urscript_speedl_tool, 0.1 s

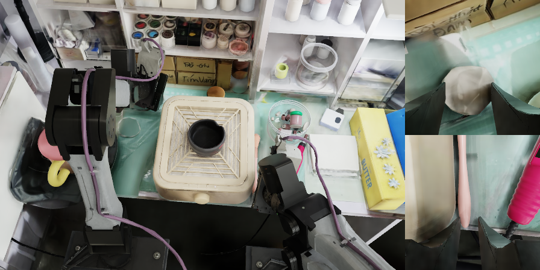R 139 842 350, -12 76 64, 97 23 -8, 22. L -140 843 651, 33 67 67, 90 -1 -43, 53. Camera 863, 0 85 53, 100 0 0

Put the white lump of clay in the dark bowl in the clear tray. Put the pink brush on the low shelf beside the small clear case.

speedl(in_tool([0.027, 0.007, 0.018, -0.05, -0.02, -0.01]), a=5) # right
rq_move(191) # right
speedl(in_tool([-0.009, 0.001, -0.002, 0.00, -0.05, -0.01]), a=5) # left
rq_move(221) # left
